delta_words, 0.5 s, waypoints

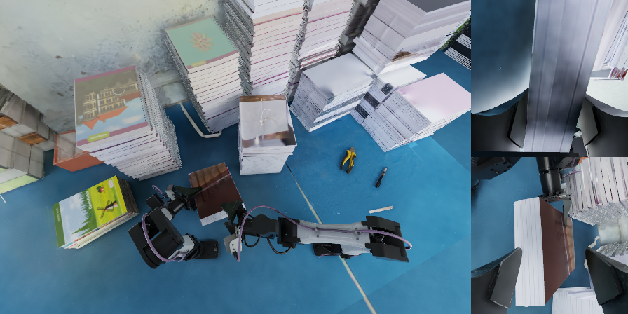R -55 737 119, -94 30 16, -13 -76 64, 87. L -185 851 243, 63 27 73, -8 -91 40, 60. Camera 921, -2 89 45, 100 2 0

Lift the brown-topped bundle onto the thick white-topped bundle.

R right 22 down 59 near 10 tipnear 5 ccw 1 tipright 10 close 1 L left 5 down 3 away 4 ccw 1 tipleft 1 close 38
